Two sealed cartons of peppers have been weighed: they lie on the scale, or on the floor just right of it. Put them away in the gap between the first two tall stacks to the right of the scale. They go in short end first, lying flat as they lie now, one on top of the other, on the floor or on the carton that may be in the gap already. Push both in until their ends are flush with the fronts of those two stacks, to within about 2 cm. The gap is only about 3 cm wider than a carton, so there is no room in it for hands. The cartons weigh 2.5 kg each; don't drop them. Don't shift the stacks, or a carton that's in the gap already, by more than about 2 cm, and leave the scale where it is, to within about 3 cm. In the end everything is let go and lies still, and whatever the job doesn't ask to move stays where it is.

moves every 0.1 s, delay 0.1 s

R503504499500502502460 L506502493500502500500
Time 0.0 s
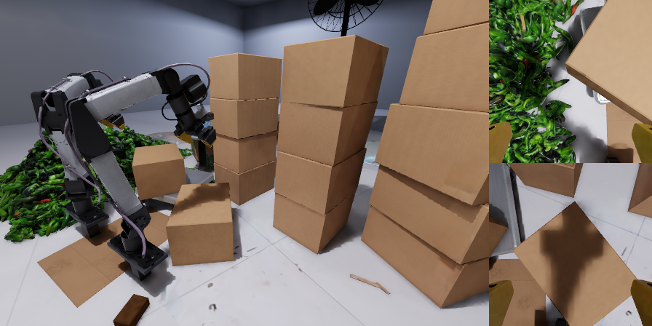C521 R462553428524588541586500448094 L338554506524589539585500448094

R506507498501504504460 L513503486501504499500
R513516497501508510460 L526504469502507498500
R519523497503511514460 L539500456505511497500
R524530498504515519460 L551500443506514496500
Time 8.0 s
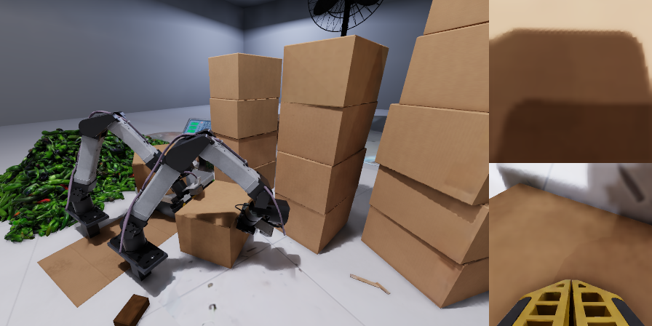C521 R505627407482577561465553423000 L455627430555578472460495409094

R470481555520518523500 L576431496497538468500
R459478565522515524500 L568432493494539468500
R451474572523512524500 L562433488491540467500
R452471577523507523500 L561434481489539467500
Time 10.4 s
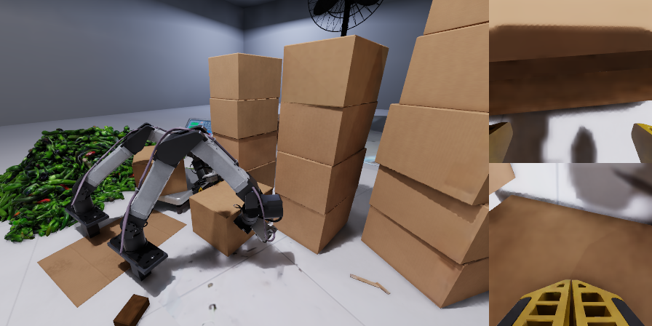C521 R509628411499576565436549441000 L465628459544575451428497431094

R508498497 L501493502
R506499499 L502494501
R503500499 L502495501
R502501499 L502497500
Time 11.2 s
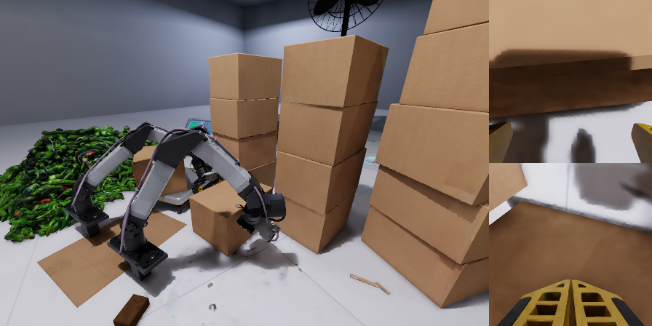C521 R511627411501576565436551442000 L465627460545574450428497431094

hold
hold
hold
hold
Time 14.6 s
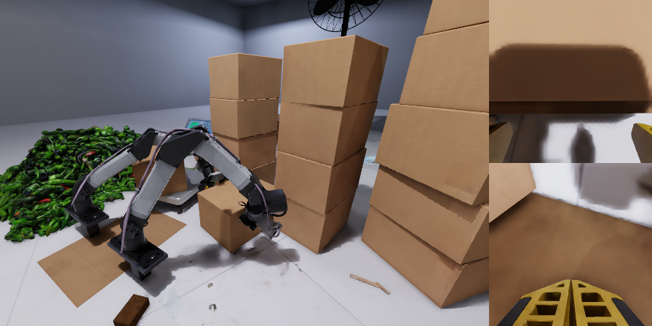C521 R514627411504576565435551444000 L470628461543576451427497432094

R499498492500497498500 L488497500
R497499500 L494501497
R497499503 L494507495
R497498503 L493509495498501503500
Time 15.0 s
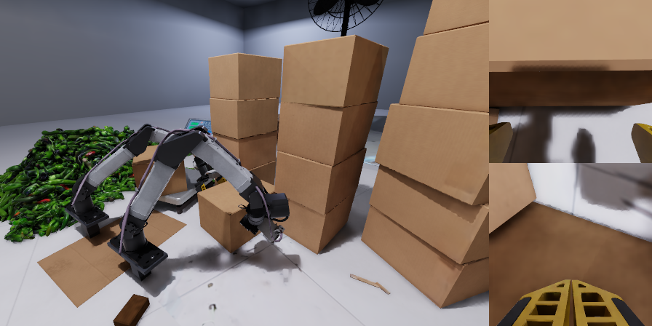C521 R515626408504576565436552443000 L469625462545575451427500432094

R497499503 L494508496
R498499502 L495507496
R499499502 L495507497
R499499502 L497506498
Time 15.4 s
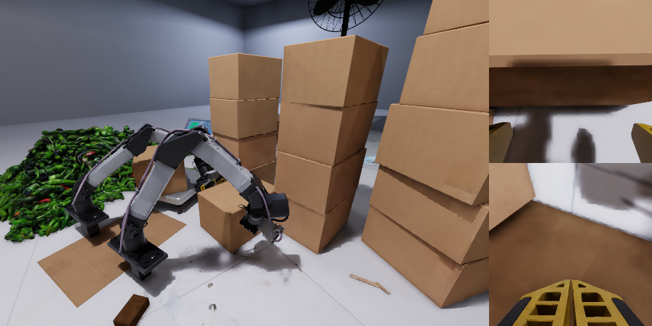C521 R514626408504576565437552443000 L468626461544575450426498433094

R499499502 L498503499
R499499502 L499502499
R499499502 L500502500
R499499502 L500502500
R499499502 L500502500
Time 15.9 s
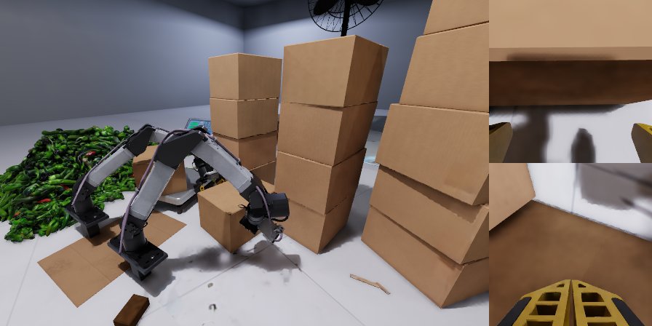C521 R514626409504576565437552443000 L467627461543575450426497433094

L500502500
hold
L500502500
hold
hold
L500502500
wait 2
R500492499 L498492498500497500460
R500484499 L496483496501495500460
R502464497 L490458491501489501460
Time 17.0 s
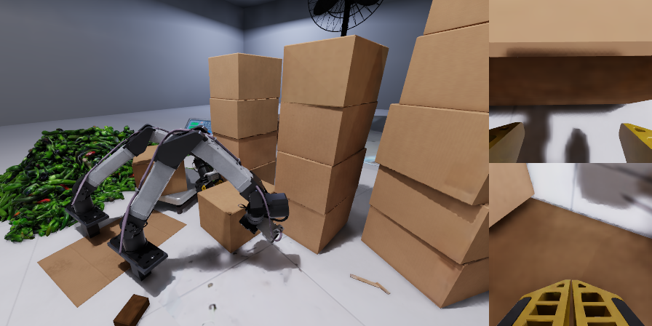C521 R512626409501576565435550442000 L466629460542575450427496432055

R506445496500501496500 L490429490503484500460
R508426495500501493500 L485406489504479499460
R510414495500501491500 L480400487505476500475
R501422502500499490500 L463412494502465502493
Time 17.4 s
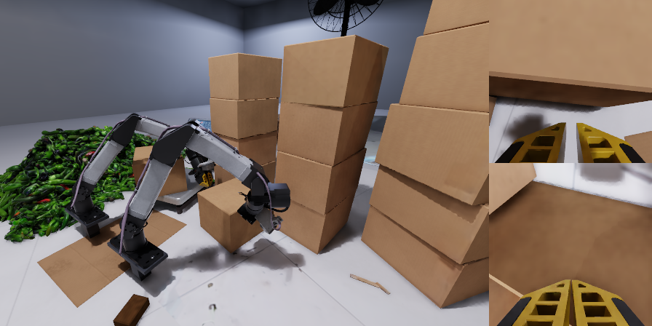C521 R511609409497576565433546442000 L460604456551576459438499421000

R492435510501497489500 L449426502499454504500
R474455526501494491500 L437438511496446505500
R462467541502491491500 L433441517495442505500
R449478549503490493500 L430452524494440502500
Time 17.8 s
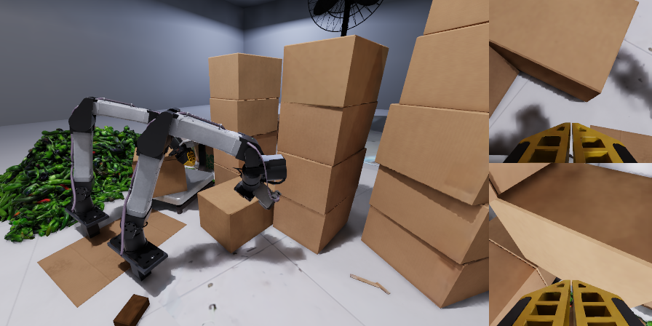C521 R505593416500576565442553438000 L442580454562576483477497403000

R445485550503491495500 L427462529493439500500
R444489549502492496500 L423480536491437498500
R445491548502492497500 L422490540491437496500
R446493548501493497500 L420497540491437495500
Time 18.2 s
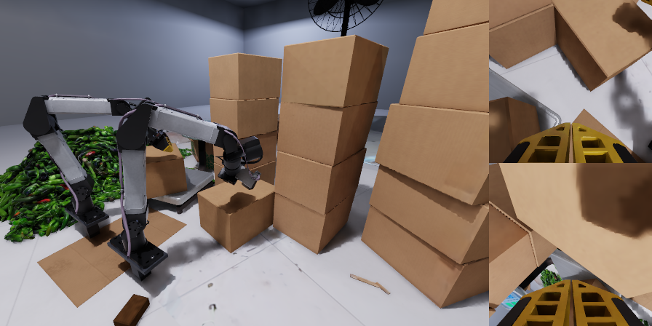C521 R487588435495573568457560433000 L418569460566574514532490406000

R449496548501494497500 L419497540492437493500
R452499549500494497500 L422498540493437491500
R455502550499495497500 L426499540493438489500
R458504550499495497500 L435504539495440483500
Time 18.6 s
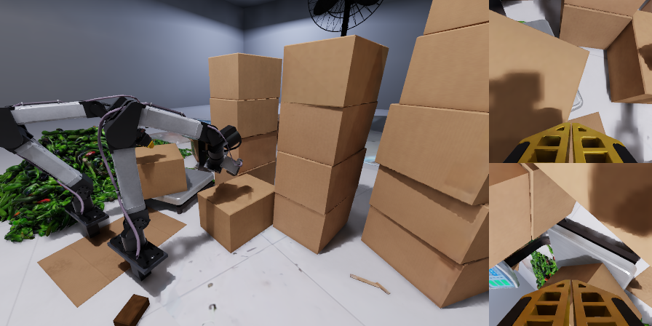C521 R467586458488570570473566430000 L391568471553570548581475447000

R459505550499496496500 L442508538497443477500
R461507550499496496500 L447509536499444474500
R463511552498496496500 L448509534499445473500
R466511555497496496500 L448510534499445472500
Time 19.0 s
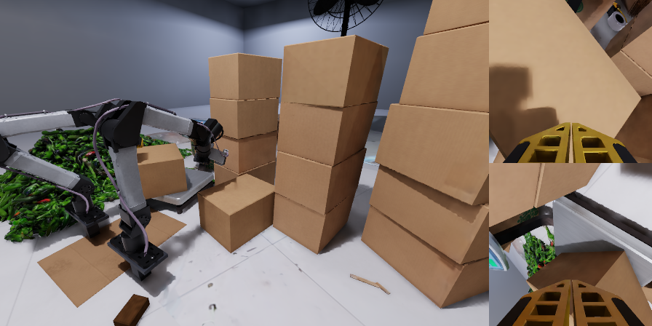C521 R450588477481570569485567427000 L377571481539558572587451492000

R469503559500495494500 L446510534499444471500
R472501561502495493500 L446510532499444470500
R472504561503495492500 L445509531500444470500
R474514559503494492500 L445510530501444470500
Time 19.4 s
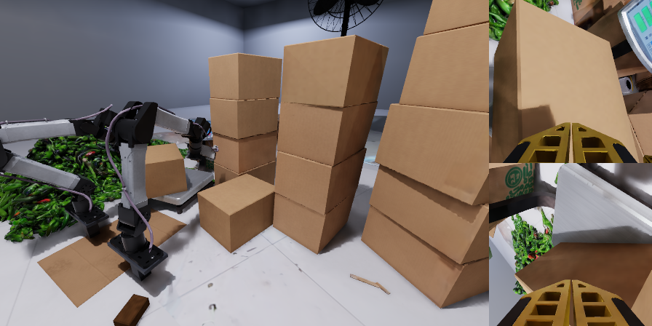C521 R437589494477570568496569428000 L365574489518552584566431529000

R476522558503492491500 L445511529502444470500
R479531558503491491500 L451528525502449470500
R480536558503489490500 L455541522503454470500
R481536554504488489500 L464558515503463472500
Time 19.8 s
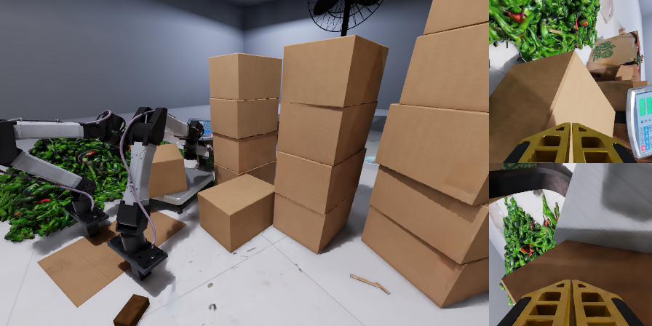C521 R426599514471570566509570429000 L353581499491549587522416550000

R482534551505488489500 L471568510503471475500
R487526544505490490500 L478566505502479479500
R490520538505492491500 L481558502501483483500
R496513526504495493500 L487540500500488488500
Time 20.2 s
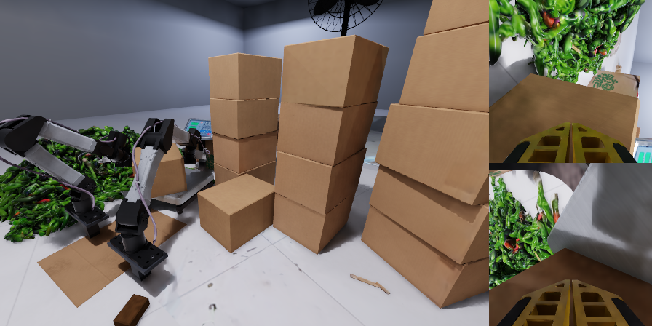C521 R418611529467570564524572435000 L347603503483549585488413548000

R499509518503497494500 L490529498499491491500
R503506510502499495500 L492514498500493495500
R505503507501500496500 L493507499500494497500
R506503504501501497500 L493504498500495499500
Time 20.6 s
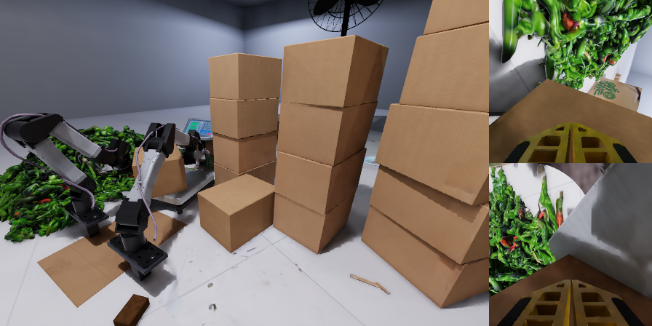C521 R417612532466569564527572436000 L346608503483551584481414548000

R505503504501501497500 L493502499501496500500
R505504503500501497500 L493502499501496500500
R505504503500501497500 L493502498500496500500
R505503503501501497500 L494503498500496501500
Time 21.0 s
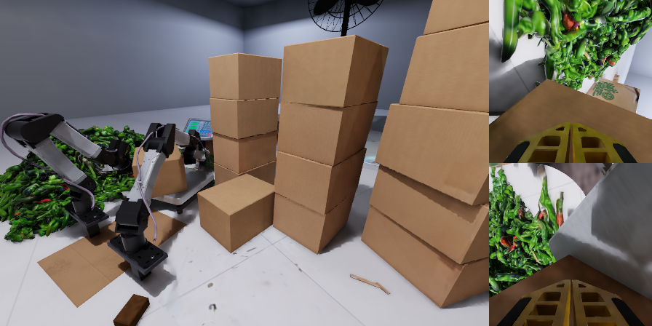C521 R417612532467569564528572437000 L346609503483551584480414548000

R504503502 L495501499500497501500
R503502501 L495501499
R502501501 L497499500
L497499500
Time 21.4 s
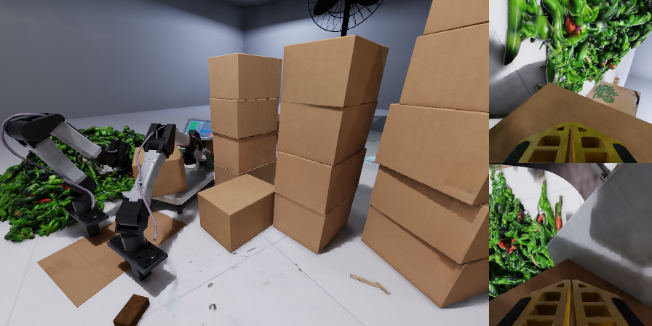C521 R418612533469570564529572437000 L345609503481551584479414547000

hold
hold
hold
hold
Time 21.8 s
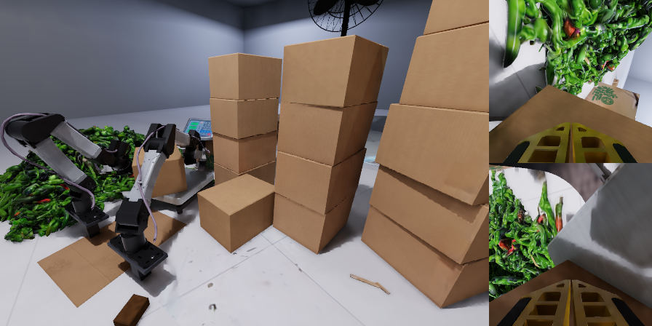C521 R418612533469570565529572437000 L345609503480551584479414547000

R492499496 L508498504
R484498493 L516497508
R469500487498498502500 L525494512501501499500
R456497482497496504500 L532487518504503496500
R440486481498491507500 L537480519505507493500
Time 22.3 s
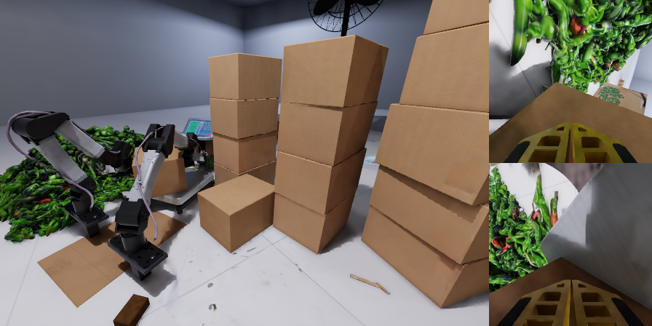C521 R412618531468571562531570436000 L349611504481553583481415550000

R428478479499486510500 L541479518505510492500
R404467472499479514500 L551467520508514488500
R381456466500472519500 L565455524511520485500
R365436463503468523500 L573441528515523482500
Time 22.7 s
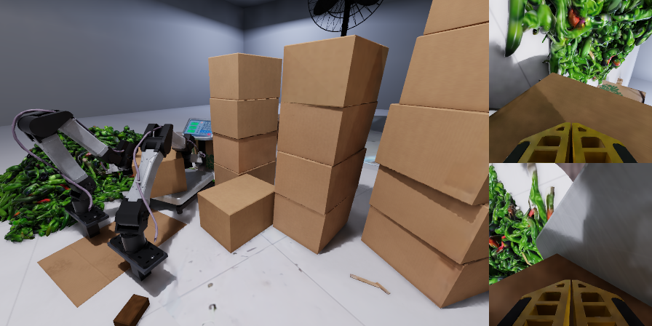C521 R412618530470571563531570436000 L351611504479552583480415549000

R350417461506463526500 L581426532519526479500
R353416457506465526500 L583425530518526479500
R356415454506466526500 L586425528517528479500
R362411447507470527500 L594420525518532477500
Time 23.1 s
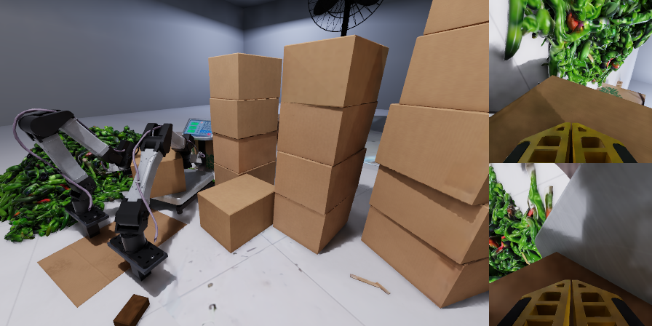C521 R412618529471572563529570434000 L350610504476552582481415549000

R367405443509473527500 L603416523519538475500
R372393438510475528500 L613405518519544476500
R374381439511476529500 L621395515519550476500
R380369442514477529500 L629385509518552475500
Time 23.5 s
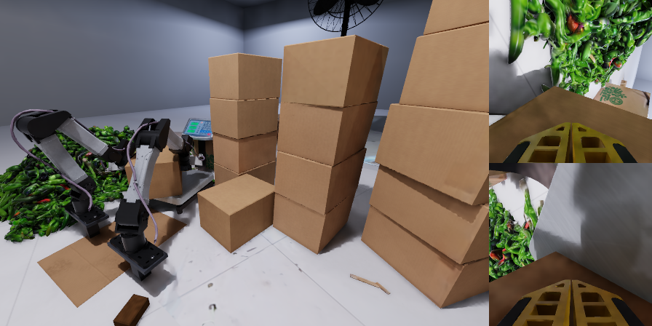C521 R419616516484574565517567428000 L352608503481555581489417554000

R386360446518478529500 L635378505519553474500
R393356449520479528500 L641375498519556472500
R398358452521480527500 L645378491518558472500
R401366453521481527500 L646385481515559473500
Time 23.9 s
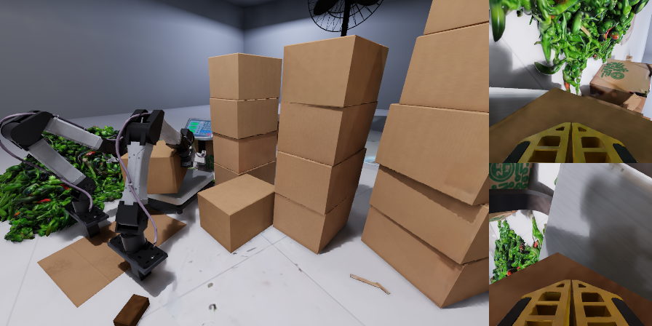C521 R431600504499572570503570428000 L362594504499553585498415553000

R405376454520482527500 L647391471513561474500
R407386457520481527500 L646397460510559475500
R409391462521479526500 L644401451509557475500
R414397466522478525500 L645404443508556474500
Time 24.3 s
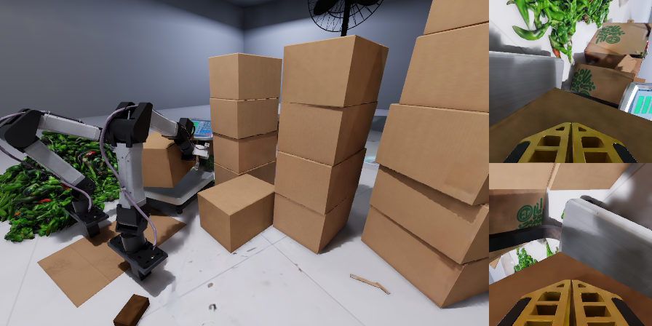C521 R441589491513572569490570429000 L373585503515554583508416553000

R421402469523478524500 L647408436507556474500
R427408471524479523500 L650413428505556474500
R431415475525479522500 L649418421504555474500
R432420479525477521500 L644423414502553475500
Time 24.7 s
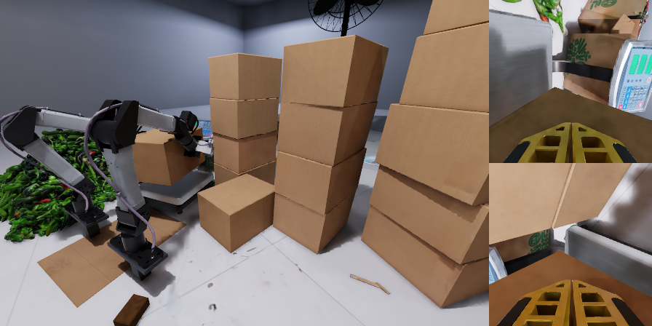C521 R454580476525570566479571433000 L389577500530552580516414549000

R433423484525475520500 L640424408500551475500
R435426489526473519500 L637425403499549475500
R437428493528472518500 L635426398498548474500
R439432497528472517500 L634428394497548474500
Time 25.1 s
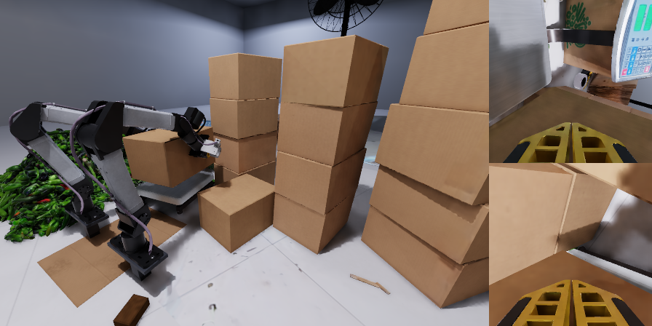C521 R466576461534570563470571436000 L405574494540552575522415547000

R441437499528472516500 L632431389496548474500
R442440505528470514500 L628434386495546474500
R443441509529468513500 L625435382494543474500
R444441513529467512500 L622434378493542474500
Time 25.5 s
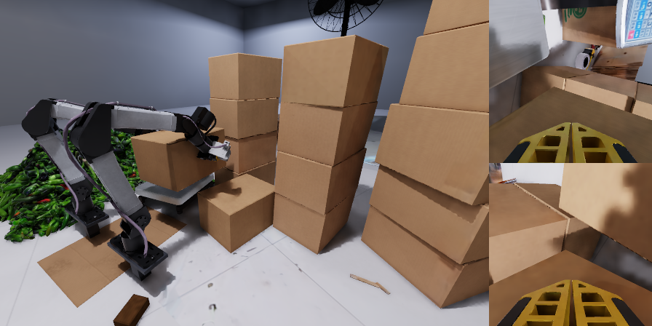C521 R479575448540570559464571440000 L421574486546553571527415546000

R445441516530467511500 L619433375492541474500
R447442521530467510500 L616433374492540474500
R449444527530467509500 L615434373491539473500
R451448536529465508500 L612437374490537473500
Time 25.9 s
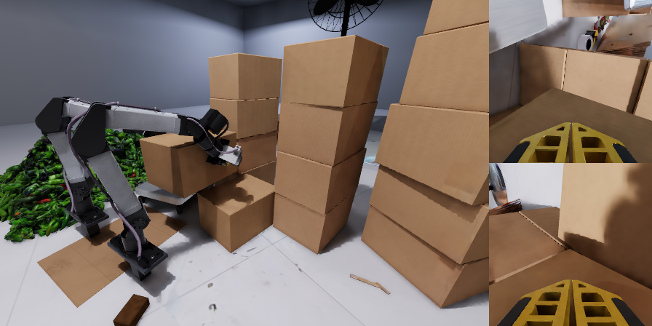C521 R492575434544570557459572444000 L438574476551554567532416543000

R453451544529464508500 L610440375490535473500
R457452551530463506500 L609440376489533472500
R460449556531463504500 L609438375489533471500
R459446560531463503500 L607435374489533470500
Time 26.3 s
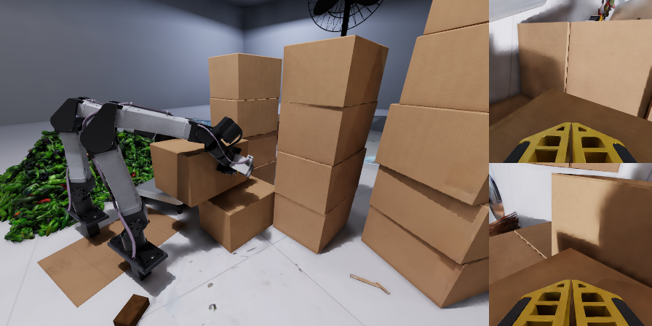C521 R502582428543571555456570444000 L449579472551555566535416542000

R459445563530464503500 L604433373489533470500
R460448569530464503500 L604435375489533470500
R462452575529465503500 L604437377488533470500
R465457578528466503500 L604441379488533471500
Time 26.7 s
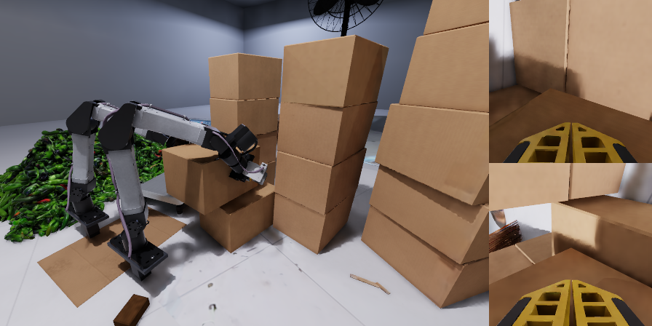C521 R514586425544571556455571446000 L461584469552554566536416541000

R467459578526467503500 L603444378488532472500
R470457577525469503500 L602444378488532473500
R473459576523470503500 L600447379489532475500
R471459579522471504500 L596448385490531477500
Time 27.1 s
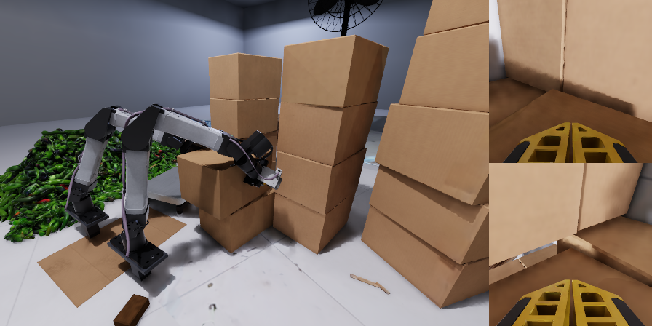C521 R527590425546569556456572447000 L475588470553554565535416541000

R471460581521472505500 L593449392491530479500
R455461590521473506500 L584448402492534479500
R441462598520475507500 L576448410493537480500
R428465602519476508500 L566451416493539481500
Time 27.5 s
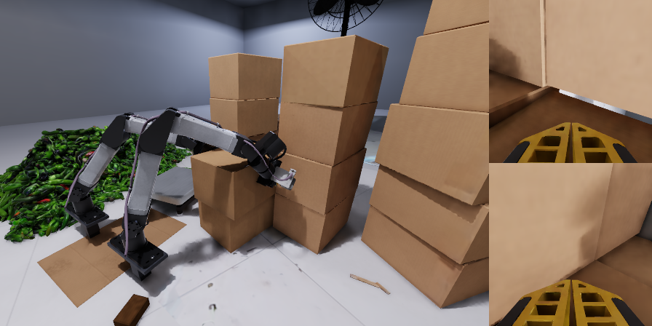C521 R537589425550568553454573450000 L486588473555554564537416539000

R421468606519476508500 L559453420494539482500
R423471599518475508500 L551458422494534483500
R427475588516475508500 L547463422495530485500
R439484566512479508500 L541476428495525489500
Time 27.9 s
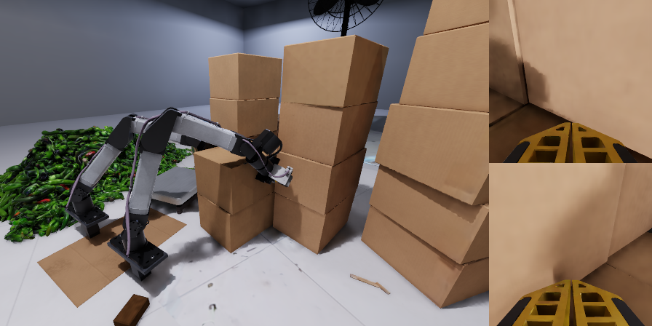C521 R536589432552567552452574452000 L488588482559553561538415537000

R451493548509484508500 L535488438496521493500
R464500530505490507500 L528497451497516495500
R476506511501496506500 L520506465498512498500
R485506500500499504500 L511505483500507499500
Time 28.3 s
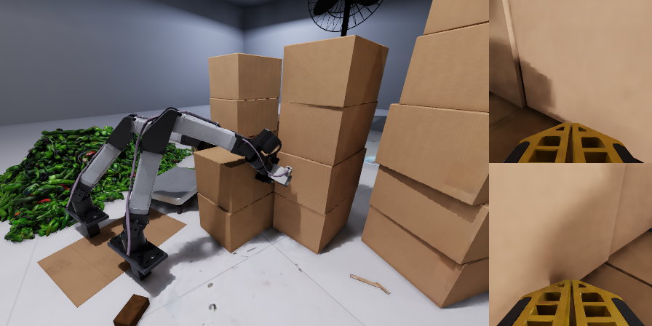C521 R536590431553568551452574452000 L488588482560552561538415536000

R493505489498503503500 L502504501501501500500
R497505481499503503500 L494504504
R500505473499502503500 L486504507
R498504468499501503500 L478501502500503501500
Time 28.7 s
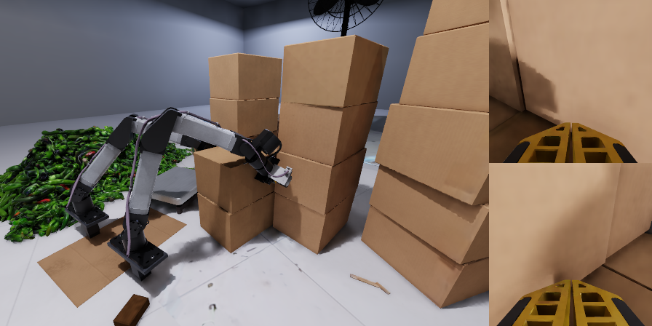C521 R537590429553569550451573452000 L486593483558554561539416537000

R497503464 L475486500501504498500
R494501476 L485472498502504495500
R491500488 L495470496502504495500
R490499495 L502477494501504496500
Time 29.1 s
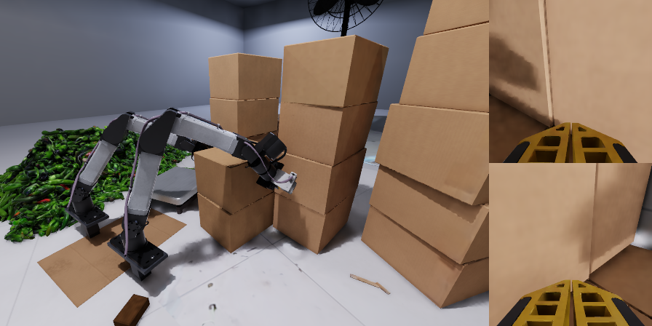C521 R539591421554570548449572452000 L479593485558554561539416536000

R490498497 L503485494500504497500
R490499497 L503486494500504497500
R492496497 L503486494500504497500
R496492496 L503486495501503498500
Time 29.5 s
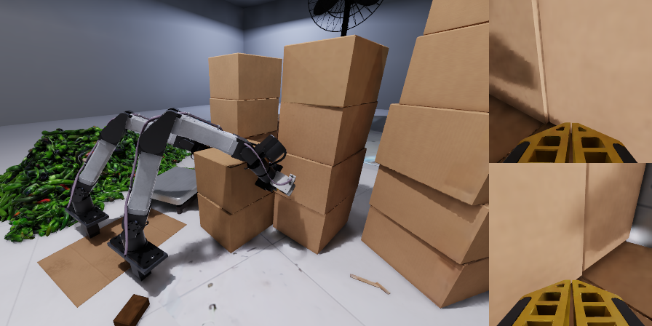C521 R536594421550571549448570451000 L479592484559554560540416536000

R499489497 L502487497501503498500
R500492498 L502491498
R500498499 L502496498
hold
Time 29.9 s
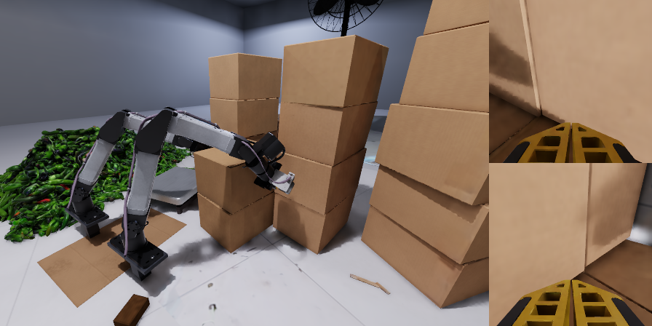C521 R536591420552570549449572452000 L480589484561552559539415535000

hold
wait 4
R494503492499498499540 L496500498
R488504485497496497540 L491499496
R476504468494491493540 L479498491
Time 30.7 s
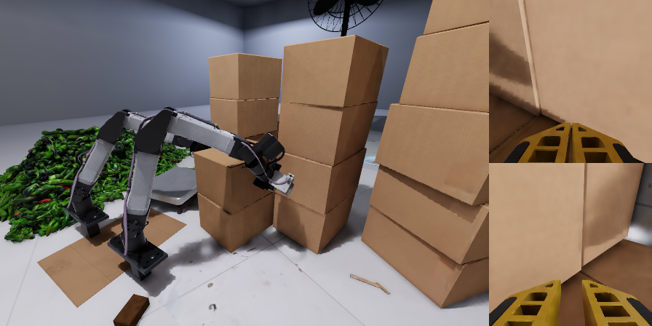C521 R534593417550572549448570451038 L479589483561552559539415535000

R469500457491487488540 L471495488
R459499444488482485540 L463492484
R454501439486478482527 L460491480
R449506444484474481512 L461494479
